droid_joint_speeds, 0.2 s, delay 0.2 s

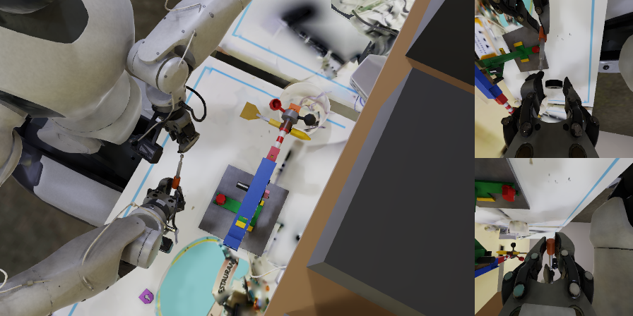R joints 31 -34 -60 -121 146 24 -5, 264 -111 156, -8 64 -76, -99 -11 0, 15. L joints -5 -65 9 -131 24 6 -74, 240 -9 227, 19 -23 -95, -95 19 -24, 35. Camera 508 -254 1199, -13 26 -96, 90 44 0

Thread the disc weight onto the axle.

[0.00, 0.00, 0.00, 0.00, 0.00, 0.00, 0.00, 1.00, -0.22, -0.13, 0.07, 0.10, -0.19, 0.11, 0.14, 1.00]
